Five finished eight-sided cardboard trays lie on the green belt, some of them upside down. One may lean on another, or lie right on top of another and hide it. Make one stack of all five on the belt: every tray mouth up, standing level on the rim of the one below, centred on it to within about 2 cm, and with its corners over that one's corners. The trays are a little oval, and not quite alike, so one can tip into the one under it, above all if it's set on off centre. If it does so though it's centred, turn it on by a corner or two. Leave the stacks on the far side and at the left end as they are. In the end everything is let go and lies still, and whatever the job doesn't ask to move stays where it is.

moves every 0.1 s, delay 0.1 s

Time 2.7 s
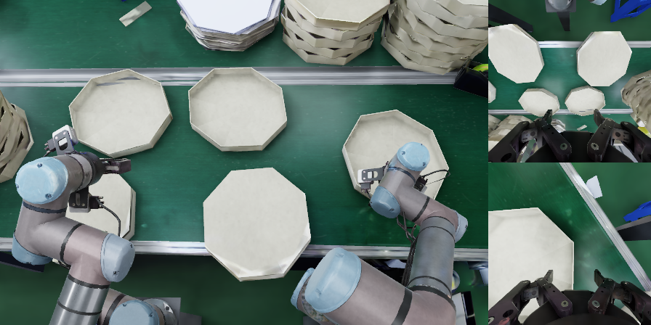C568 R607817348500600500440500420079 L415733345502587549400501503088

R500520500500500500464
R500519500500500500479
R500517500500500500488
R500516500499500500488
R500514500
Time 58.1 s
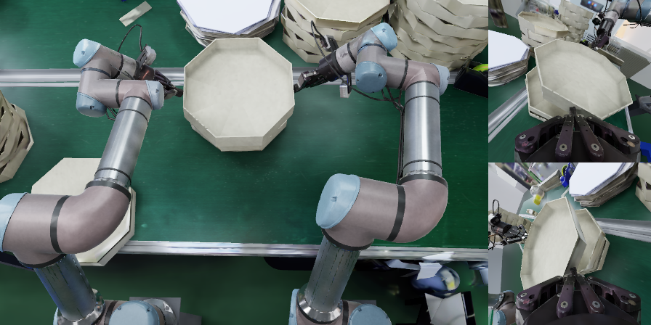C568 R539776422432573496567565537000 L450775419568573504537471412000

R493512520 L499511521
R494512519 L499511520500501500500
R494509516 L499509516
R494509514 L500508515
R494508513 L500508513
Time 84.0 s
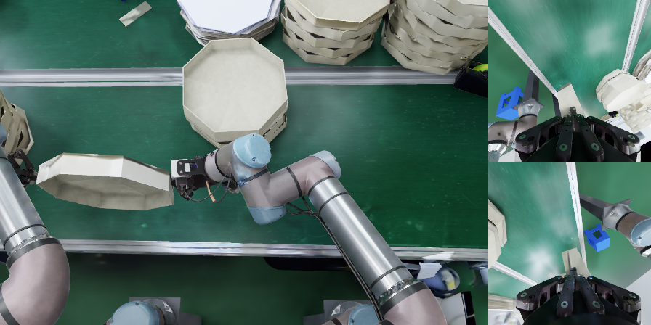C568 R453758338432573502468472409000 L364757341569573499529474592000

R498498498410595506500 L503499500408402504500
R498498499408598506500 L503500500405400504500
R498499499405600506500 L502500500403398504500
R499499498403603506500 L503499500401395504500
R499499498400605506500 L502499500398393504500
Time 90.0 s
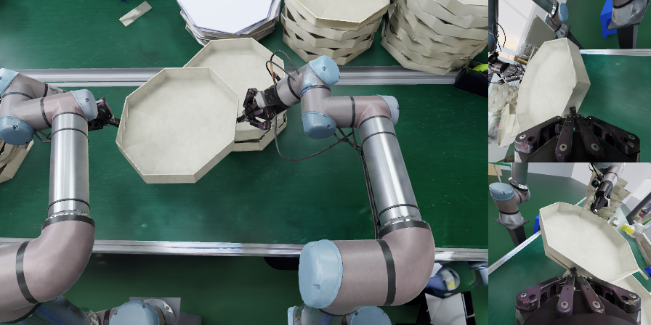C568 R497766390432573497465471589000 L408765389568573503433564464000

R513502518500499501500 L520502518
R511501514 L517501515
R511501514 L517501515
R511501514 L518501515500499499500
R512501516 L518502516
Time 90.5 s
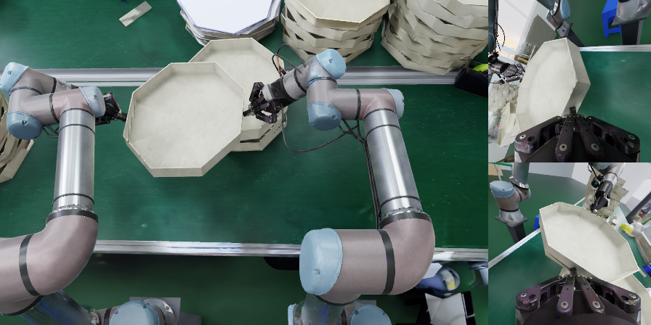C568 R501766396432573497465471589000 L412766393568573503433564464000

R512502517500499500500 L519502517
R513502518 L520502518
R513502518 L520502518
R514502518 L520502518
R511501514 L518502515
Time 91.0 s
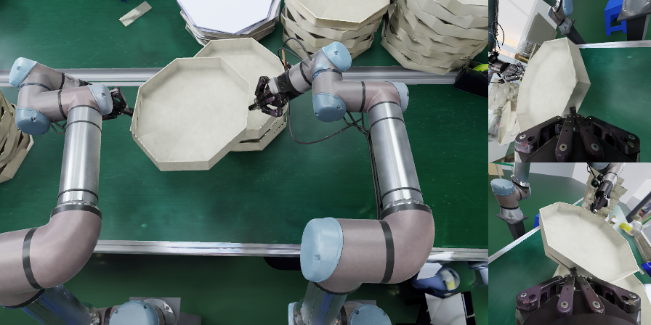C568 R505767401432573497464471589000 L417767398568573504433564463000

R511501514500499501500 L518502515
R511501515 L518502515
R512502516 L519502516500499499500
R512502517 L519502517
R513502517 L520502517
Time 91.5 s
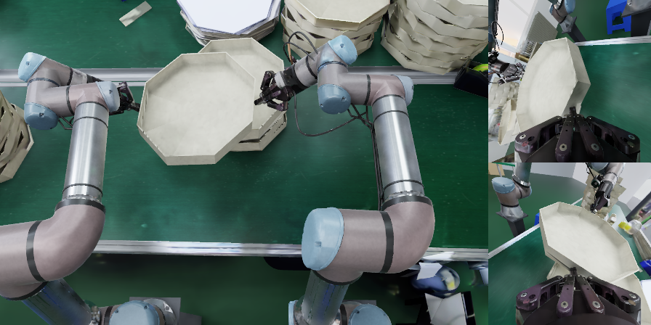C568 R509768406432573496464471589000 L421768403568573505433564463000

R513502518500499501500 L520502517
R513502518 L521502517
R510501515 L518501515
R510502514 L518501515
R511502514500499500500 L518501515
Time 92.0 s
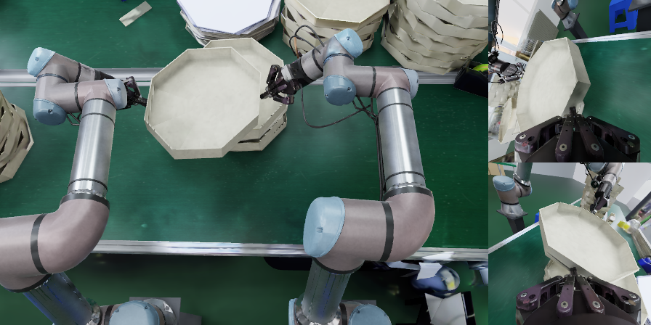C568 R514769412432573496464471589000 L425769408568573505434565462000

R512502516 L519501516
R513502517 L520502517
R513502517 L521502517500500499500
R513502518500499501500 L521502517
R513502518 L521502517
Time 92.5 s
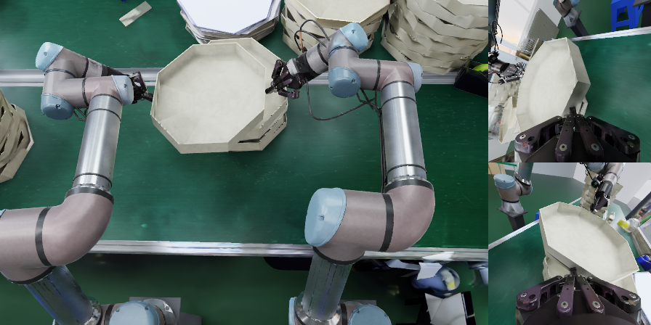C568 R518769417432573495463471588000 L429769413568573505434565462000

R510502514 L518501514500499500500
R510502514 L518501514
R510502515500499501500 L518502515
R511502516 L519502516
R512502517 L520503517
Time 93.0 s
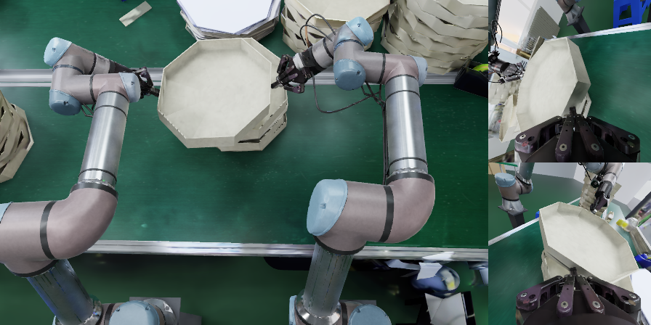C568 R522770422432573495463471588000 L434770417568573506434564461000

R513502517500499500500 L520503517
R513502517 L521503517
R512502517 L520502516
R510501515 L518502514
R509501514500499501500 L517502513
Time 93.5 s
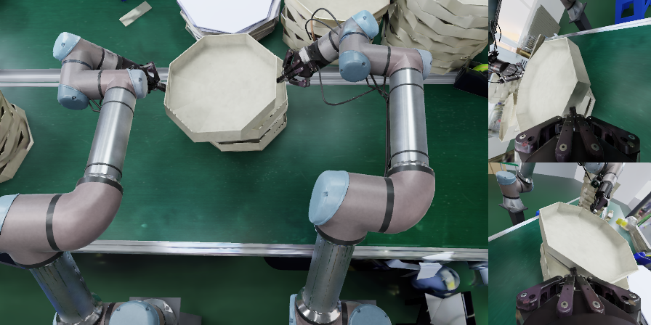C568 R527771427432573495462471588000 L438771422568573506434564461000

R508501512 L516502512500500499500
R507501511 L515502512
R506501511 L515501511
R506501510 L514501510
R505501509 L513501509
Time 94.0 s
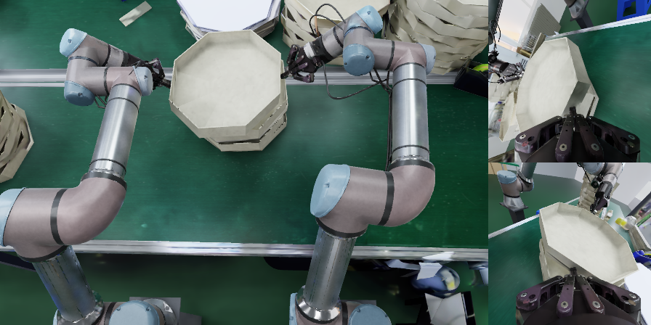C568 R530772431432573494462471588000 L441772426568573507434564461000

R504501508 L513500508
R504501507 L512500508
R503501507500499500500 L511500507
R502501506 L511500506
R502500505 L510500506
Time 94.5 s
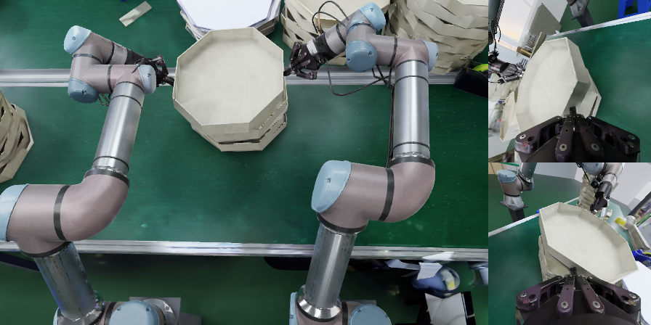C568 R532772434432573494462471588000 L444772428568573507434564461000

R501500505 L510500505
R501500504 L509500505
R500500504 L509500504500500499500
R500500503 L508500504
R500500503 L508500503
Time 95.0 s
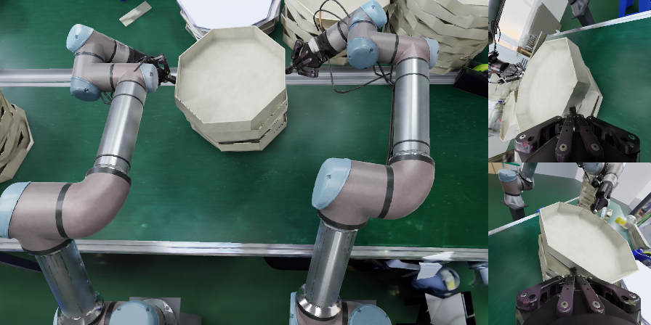C568 R533772436432573494461471587000 L445772430568573507434564461000

R500500503 L508500503
R500500503 L508500503
R500500503 L508500503
R500500502 L508500503
R499500502 L508500503
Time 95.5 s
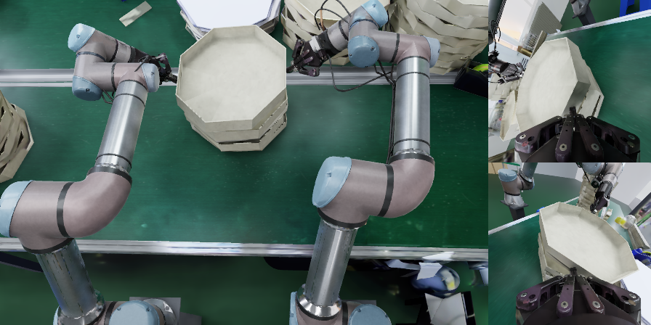C568 R534772437432573494461471587000 L446772431568573507435565460000

R499500502 L508500503
R499500502 L508500503
R499500503 L508500503
R499500502 L507500503
R498500501 L507499502
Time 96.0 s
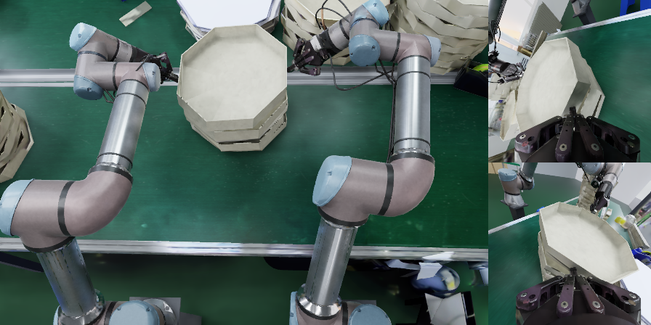C568 R535772438432573494461471587000 L446773431568573507435565460000

R498500500 L506499501
R497500500 L506499501
R497500500 L505499500
R497500500 L505500500
R497500500 L505500500
R497499499 L505500500
R496504501501498501500 L505504500500500500500
R496509503501496501500 L504508499
R496513505502495502500 L504511498501499500500
R495514506502495502500 L504513498
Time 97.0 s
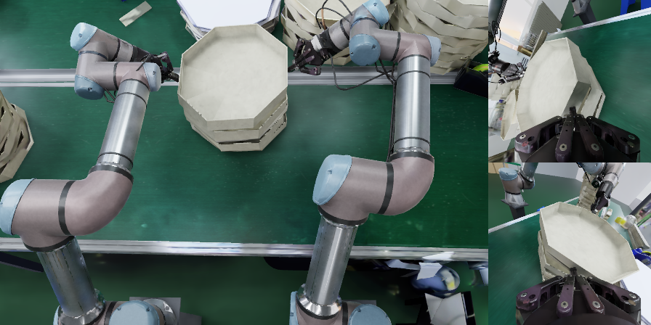C568 R535774438432573494460470587000 L447773432568573507435565460000

R495514506502495502500 L503513498501499501500
R495513506501495501500 L503511498
R495512506501496501500 L503510498502499501500
R495511505501496501500 L503509498
R495509503501497501500 L503506498
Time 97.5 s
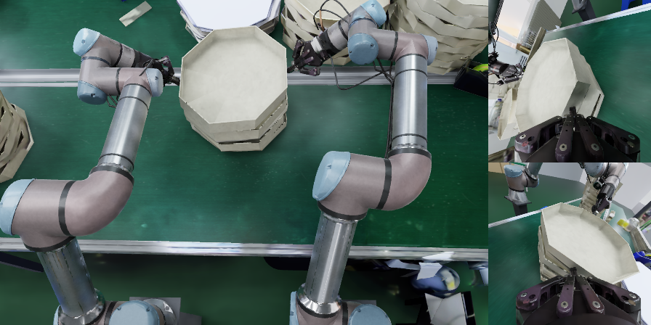C568 R535778440431572492456468584000 L447777432567574509435564460000

R498506502 L501504498
R500504501 L499502498
R502502501 L497500498
R504501501 L496500498
R505500501 L495499499
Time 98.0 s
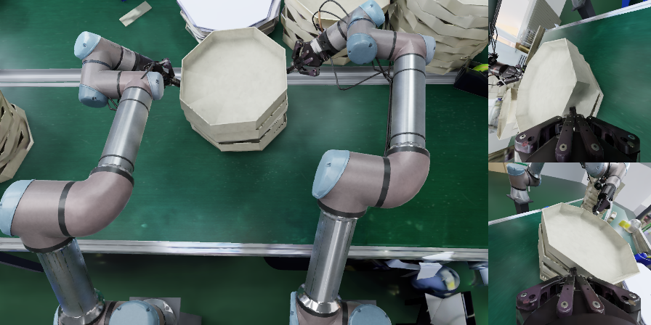C568 R535780441431572490455468583000 L447779431567574510435565461000

R506500501 L494499499
R507500501 L493500499
R506500501 L494499499
R506500501 L494499499
R505500500 L495499499
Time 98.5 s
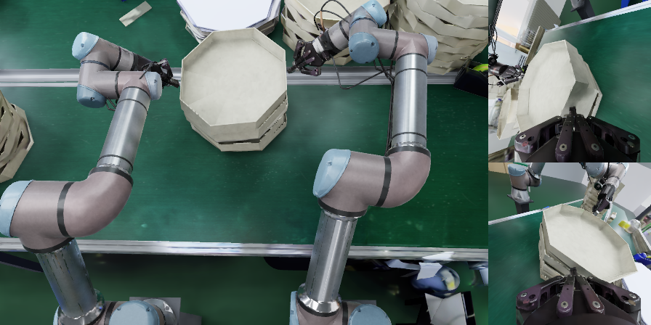C568 R536780441431572490455467583000 L445779431567574510435565461000

R505501500 L495499499
R505501500 L495499499
R505501501 L495499499
R505501501 L495499499
R505500501 L495499500
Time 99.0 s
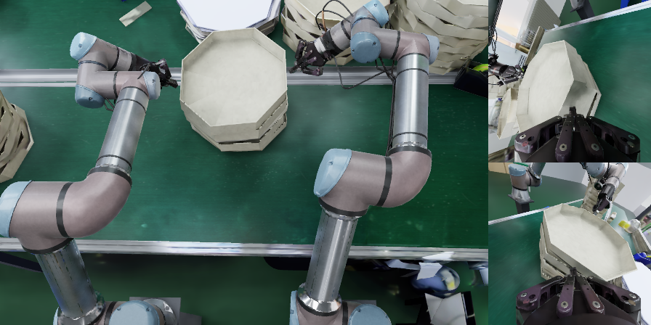C568 R538780441431572490455467583000 L444779431567574510435565461000

R505500500 L495499500
R505500500 L495499500
R505500500 L495499500
R504500500 L496499500
R503500500 L497499500
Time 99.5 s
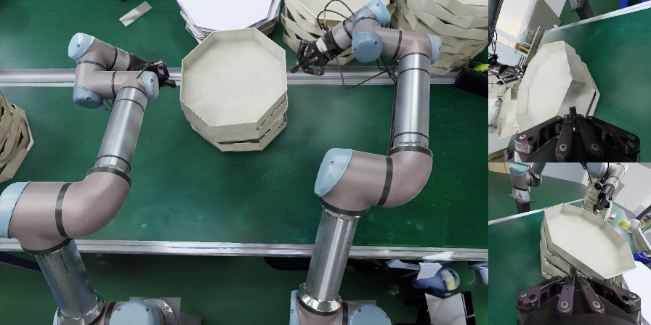C568 R539780442431572490455467583000 L443779430567574510435565461000

R502500500 L498499500
hold
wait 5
R512484497 L488483496
R525468494 L476467492
R537453490500500500540 L464452488500500500540
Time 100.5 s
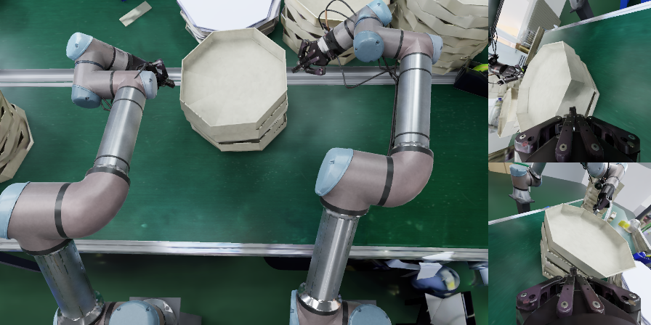C568 R540779441431572490455468583000 L441777430567574510435565461000

R545441488500500500540 L457442485500500500540
R549434486500500500540 L453437484500500500540
R550431485500500500540 L451435483500500500540
R551431485500500500540 L450434482500500500540
R551434485500500500540 L449433482500500500540
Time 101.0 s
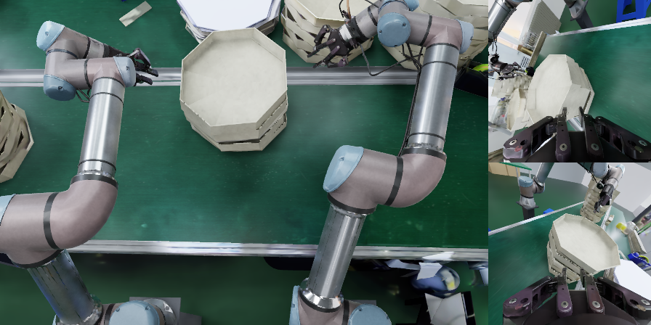C568 R554762439431572490455468583036 L429761426567574510435565461034

R539449488500500500540 L461449486500500500540
R526466491500500500540 L474466490500500500540
R514481494500500500532 L485481494500500500536
R507491497500500500517 L493491497500500500522
R503496498500500500508 L497496499500500500509
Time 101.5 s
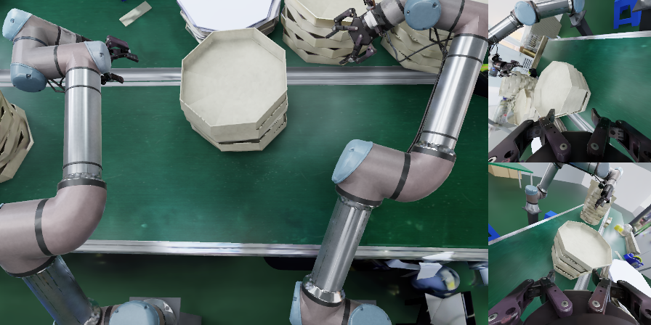C568 R564748436431572490455468583080 L418747422567574510435565461080

R501498499500500500506 L499498499500500500507
hold
hold
hold
hold
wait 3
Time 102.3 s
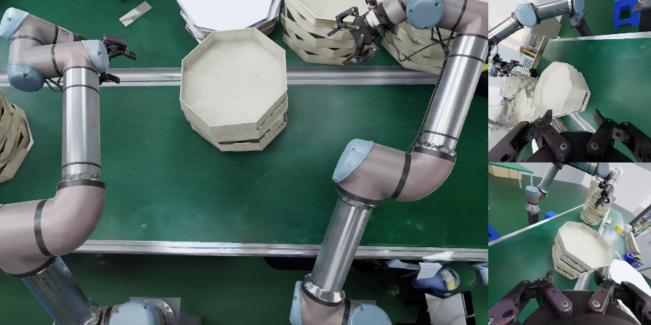C568 R565747436431572490455468583087 L418745421567574510435565461088

hold
hold
hold
hold
hold
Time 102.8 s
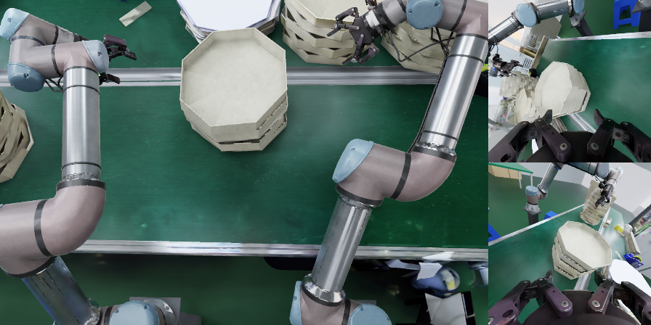C568 R565747436431572490455468583087 L418746421567574510435565461088

hold
hold
hold
hold
hold
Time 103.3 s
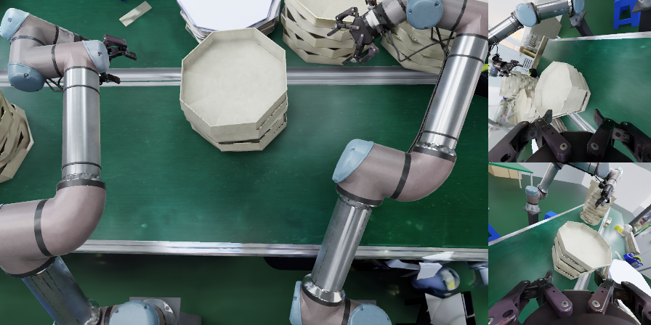C568 R565747436431572490455468583087 L418746421567574510435565461088

done
